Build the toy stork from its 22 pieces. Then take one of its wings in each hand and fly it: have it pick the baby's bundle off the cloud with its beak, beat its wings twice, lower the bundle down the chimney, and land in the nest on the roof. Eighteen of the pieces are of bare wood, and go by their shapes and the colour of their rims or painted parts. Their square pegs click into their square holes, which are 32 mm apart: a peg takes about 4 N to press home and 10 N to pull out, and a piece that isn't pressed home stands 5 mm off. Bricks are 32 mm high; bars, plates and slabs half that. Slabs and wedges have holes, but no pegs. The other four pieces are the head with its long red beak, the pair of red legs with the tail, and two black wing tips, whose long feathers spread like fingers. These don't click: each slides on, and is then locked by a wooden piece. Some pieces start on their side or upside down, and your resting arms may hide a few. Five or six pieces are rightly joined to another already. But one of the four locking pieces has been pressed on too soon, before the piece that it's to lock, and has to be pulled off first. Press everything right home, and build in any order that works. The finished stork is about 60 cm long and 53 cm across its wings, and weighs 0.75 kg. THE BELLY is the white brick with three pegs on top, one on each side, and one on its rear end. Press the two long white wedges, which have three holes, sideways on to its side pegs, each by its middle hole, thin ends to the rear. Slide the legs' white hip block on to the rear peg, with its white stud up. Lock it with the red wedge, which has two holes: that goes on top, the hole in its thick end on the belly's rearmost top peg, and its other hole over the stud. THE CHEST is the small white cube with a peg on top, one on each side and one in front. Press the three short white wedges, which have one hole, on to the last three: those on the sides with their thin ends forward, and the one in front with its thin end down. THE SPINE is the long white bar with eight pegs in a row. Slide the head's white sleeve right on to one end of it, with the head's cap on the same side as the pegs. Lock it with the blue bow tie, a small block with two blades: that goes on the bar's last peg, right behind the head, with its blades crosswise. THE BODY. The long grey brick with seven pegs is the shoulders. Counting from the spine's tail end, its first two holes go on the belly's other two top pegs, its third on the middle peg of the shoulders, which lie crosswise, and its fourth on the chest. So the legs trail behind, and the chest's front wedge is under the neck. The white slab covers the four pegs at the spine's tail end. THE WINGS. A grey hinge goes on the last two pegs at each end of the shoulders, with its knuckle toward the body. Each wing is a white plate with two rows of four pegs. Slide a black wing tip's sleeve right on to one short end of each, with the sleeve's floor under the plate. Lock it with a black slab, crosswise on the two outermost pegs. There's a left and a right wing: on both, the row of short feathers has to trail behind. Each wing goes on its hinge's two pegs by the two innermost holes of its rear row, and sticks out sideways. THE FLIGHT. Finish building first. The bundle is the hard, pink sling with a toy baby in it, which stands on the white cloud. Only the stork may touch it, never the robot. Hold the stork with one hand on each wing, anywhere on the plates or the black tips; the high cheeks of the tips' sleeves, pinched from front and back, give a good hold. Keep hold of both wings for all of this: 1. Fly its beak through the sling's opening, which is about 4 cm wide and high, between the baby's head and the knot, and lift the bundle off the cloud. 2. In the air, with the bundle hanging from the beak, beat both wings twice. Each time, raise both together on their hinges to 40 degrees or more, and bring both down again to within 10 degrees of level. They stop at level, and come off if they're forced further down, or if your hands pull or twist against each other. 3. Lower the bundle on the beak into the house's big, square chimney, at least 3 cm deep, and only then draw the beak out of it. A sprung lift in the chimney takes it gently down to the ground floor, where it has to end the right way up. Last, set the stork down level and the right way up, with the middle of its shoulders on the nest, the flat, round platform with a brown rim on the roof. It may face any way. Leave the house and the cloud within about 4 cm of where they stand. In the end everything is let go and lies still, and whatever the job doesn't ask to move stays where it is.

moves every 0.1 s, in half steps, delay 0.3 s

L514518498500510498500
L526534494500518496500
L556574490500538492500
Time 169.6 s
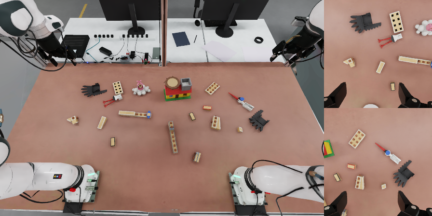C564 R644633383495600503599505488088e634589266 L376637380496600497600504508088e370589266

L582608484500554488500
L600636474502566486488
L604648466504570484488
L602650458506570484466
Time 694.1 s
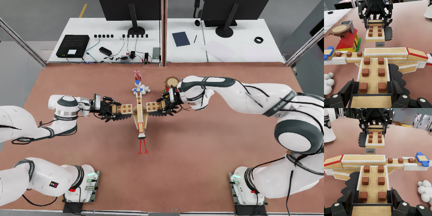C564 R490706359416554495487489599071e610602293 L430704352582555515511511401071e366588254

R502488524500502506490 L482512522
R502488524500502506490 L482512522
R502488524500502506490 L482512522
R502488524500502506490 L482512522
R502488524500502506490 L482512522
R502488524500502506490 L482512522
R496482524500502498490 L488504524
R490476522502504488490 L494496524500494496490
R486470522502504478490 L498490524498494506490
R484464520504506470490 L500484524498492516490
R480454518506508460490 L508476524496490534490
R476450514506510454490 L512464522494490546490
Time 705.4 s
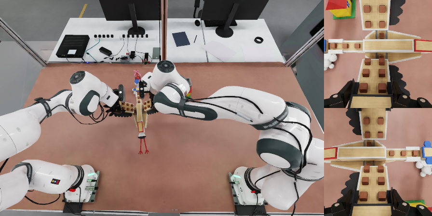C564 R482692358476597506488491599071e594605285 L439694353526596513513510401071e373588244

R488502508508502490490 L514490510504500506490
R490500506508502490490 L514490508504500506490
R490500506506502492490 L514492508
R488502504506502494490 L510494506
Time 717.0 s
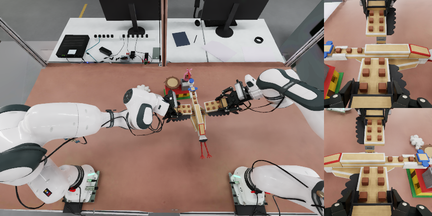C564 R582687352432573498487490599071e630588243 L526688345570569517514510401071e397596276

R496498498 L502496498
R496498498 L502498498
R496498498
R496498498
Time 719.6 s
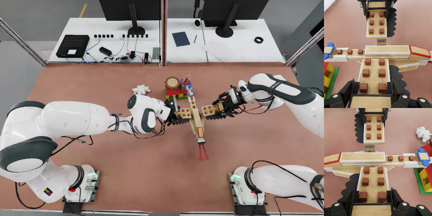C564 R582701352433574495486494599071e630587252 L526700344568571517516509402071e401600282

R498518500504502508490 L494522504
R498516502504502506490 L496520502
R498512500506502506490 L496516502
R498508500506502506490 L496514502
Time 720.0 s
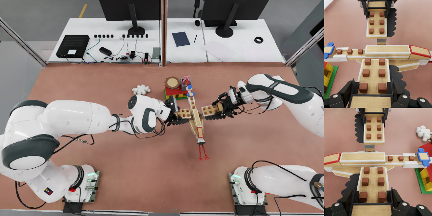C564 R582702352433574495486494599071e630588254 L526702344568571517516508402071e401601283

R498506500506502506490 L494510502
R498504500506502506490 L494508502
R498504500506502506490 L494508502
R498504500504500506490 L496508500
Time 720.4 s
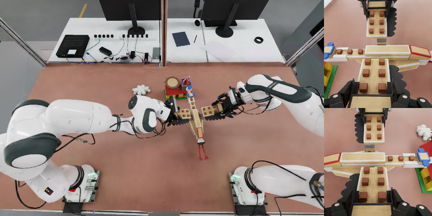C564 R582704352433574495486495599071e630588255 L526703344568571516516508402071e402601284

L498506500
L498504500
hold
R502496502
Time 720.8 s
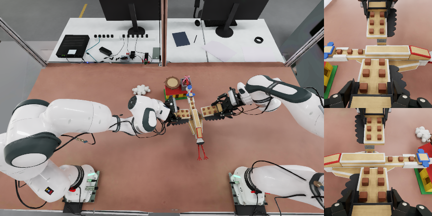C564 R581704352432573496487493599071e630588255 L526704344568571516515508401071e401601285

R502498502
hold
hold
hold
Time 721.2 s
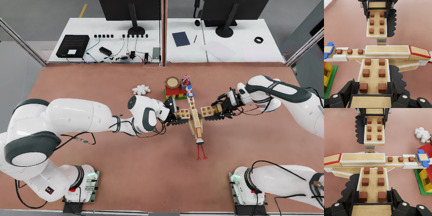C564 R581705352431572497487492599071e630588255 L526704345569571516514508401071e401601285

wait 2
R502496500 L500500496
R502494498496500502490 L502500496498500500490
R502488494496500500490 L502496492496500500490
R504484492494500500490 L502492490494500500490
R502478486492500498490 L502484484490500498490
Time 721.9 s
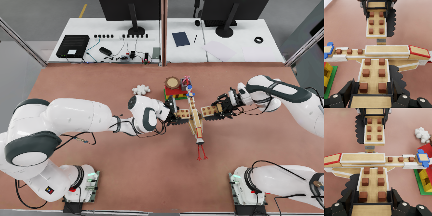C564 R581705352431572497487492599071e630588255 L526704345569571516514509401071e401602285

R502472482488500498490 L502478480488500498490
R502466478486500496490 L502472476486500498490
R504462474484500494490 L502466472484500498490
R504460472484500494490 L502462470484500498490
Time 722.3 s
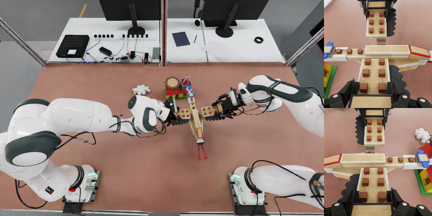C564 R582704351430571496487493599071e630588255 L526704344569571515514508401071e401601285

R504458470484502494490 L500460468484500500490
R502460466486500492490 L500462464484500500490
R502462464486500492490 L500466460486500500490
R502466458488500492490 L500470456488500502490
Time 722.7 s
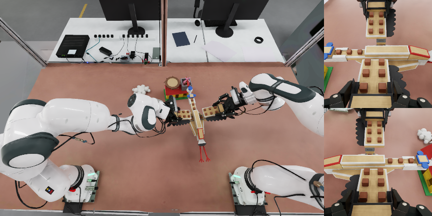C564 R582702350430571492487497599071e630588254 L527702343570570512514503401071e400601284

R504468454488500494490 L498474452488500502490
R504474448490500494490 L498476446490500504490
R506478444490502494490 L496480440492502504490
R506482450492502494490 L494484448494502504490
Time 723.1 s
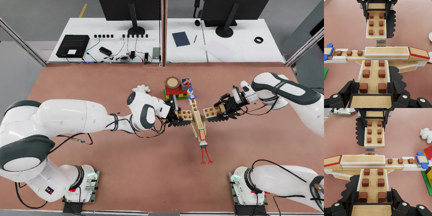C564 R583697347430571489487502599071e630588250 L528698340571570508514497401071e399599282

R506484452492502494490 L494484450494502504490
R506484454494502494490 L494486452494500504490
R508486456494500494490 L494486452494500504490
R508486460494500494490 L494488458494500504490
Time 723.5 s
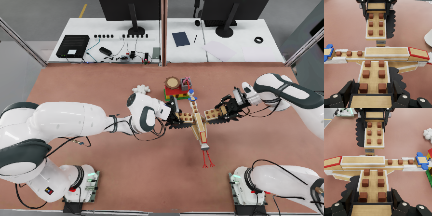C564 R583696342430571487487504599071e630588246 L529696335571570507514495401071e398598280

R508486462494500494490 L494488458494500504490
R508486462494502494490 L494488460494500502490
R508488464494502494490 L494488460
R508488464494502494490 L494488462
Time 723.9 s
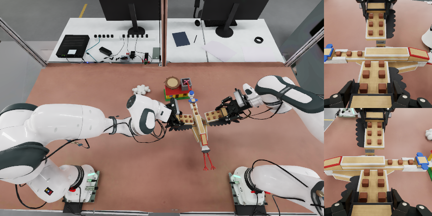C564 R583695339430571487486505599071e630588242 L529695332571570506514495401071e398597278

R508488466494502494490 L494488464
R508488472496500494490 L494488468
R508488476496500494490 L492488470
R506490478496500494490 L492490472
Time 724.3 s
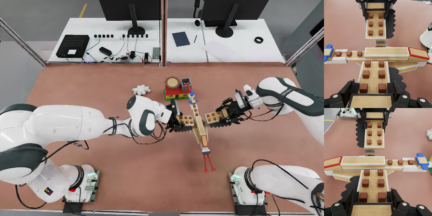C564 R583694337430571487487506599071e630588240 L530695330571570505513494401071e398597277

R506490478494500494490 L492490474
R506490480494500494490 L492490474
R506492482496500494490 L490490476
R504494486 L488492482
